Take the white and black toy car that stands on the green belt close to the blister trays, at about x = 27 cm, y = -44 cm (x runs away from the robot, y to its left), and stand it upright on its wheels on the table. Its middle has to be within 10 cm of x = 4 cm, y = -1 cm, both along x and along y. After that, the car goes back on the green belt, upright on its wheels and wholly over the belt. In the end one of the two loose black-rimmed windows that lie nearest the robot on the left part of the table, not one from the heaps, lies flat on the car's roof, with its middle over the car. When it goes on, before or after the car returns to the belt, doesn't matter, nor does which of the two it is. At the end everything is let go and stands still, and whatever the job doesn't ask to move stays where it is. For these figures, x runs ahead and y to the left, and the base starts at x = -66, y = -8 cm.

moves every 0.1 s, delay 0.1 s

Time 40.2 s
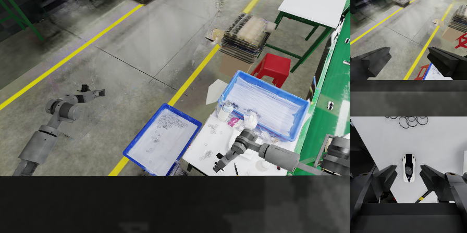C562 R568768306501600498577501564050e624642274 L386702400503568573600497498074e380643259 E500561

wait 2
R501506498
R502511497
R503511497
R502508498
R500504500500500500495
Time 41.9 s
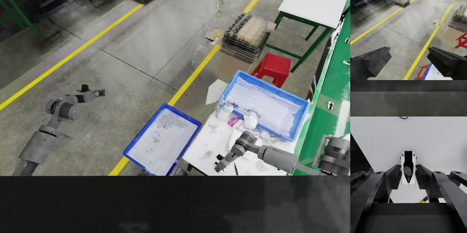C562 R569773305501600498577500564029e623642274 L386702400503568573600497498074e380643259 E500561

R500494500500500500495
R500488500500500500506
R501487499
R502487499
R501486500
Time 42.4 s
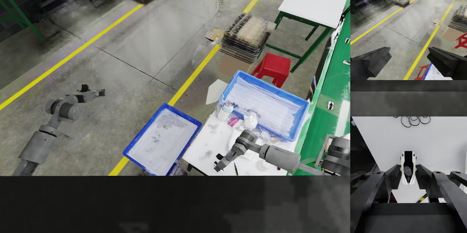C562 R567768305500600499576501565029e625642274 L386702400503568573600497498074e380643259 E500561

R501486501
R501487500
R501493500
hold
hold
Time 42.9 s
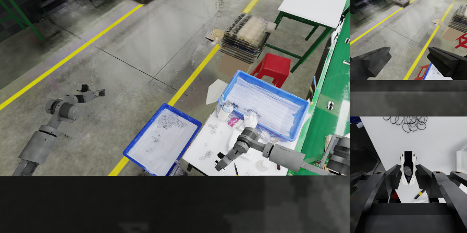C562 R568762305500600499576501565029e629641273 L386702400503568573600497498074e380643259 E500561

hold
R501500495499501500500e501501496
R503501480499504501500e507501482
R508501464498509503500e515501465
R515499452497512504500e521499450
R524496447497515503500e524494440
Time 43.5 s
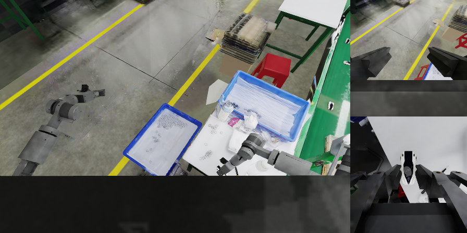C562 R570762294497600496582505557029e633641262 L386702400503568573600497498074e380643259 E500561

R532492445498517501500e525488435
R540488448499518499500e525482433
R547485454500517498500e524476435
R550484461501516497500e521473442
R547484468501513496500e517473452
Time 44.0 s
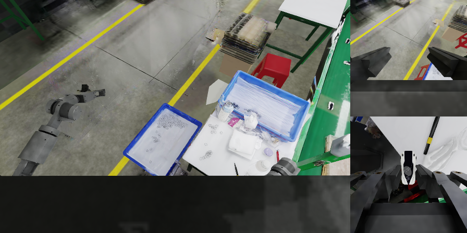C562 R590756269495600496596506527029e645633230 L386702400503568573600497498074e380643259 E500561

R538486477501509496500e512478465
R523491487500506497500e507486480
R509496495e502495493
R501499499
hold
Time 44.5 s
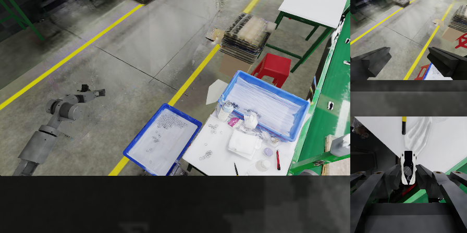C562 R603751261500600497599501515029e650625216 L386702400503568573600497498074e380643259 E500561

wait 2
R503503498500502501500e501498498
R512509492497510501500e501497496
R524515486494520502500e500496494
R535520483494528502500e501494491
R545522481494536502500e501492490
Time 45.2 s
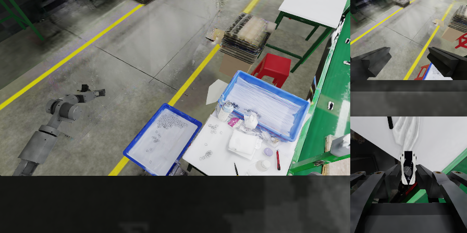C562 R610756258496600492600503493029e650624214 L386702400503568573600497498074e380643259 E500561

R554521481495542502500e501492489
R564519482496546500500e501491489
R573515482498548497500e501491489
R578510482501547495500e502490489
R579504480502543494500e502490490
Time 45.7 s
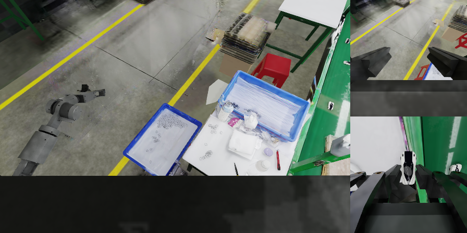C562 R645766249490599492561500421029e651619209 L386702400503568573600497498074e380643259 E500561

R572500479503537493500e502492492
R557498481503527494500e502493494
R534498486501516496500e501497497
R512499495500506499500e500499499
R502500499
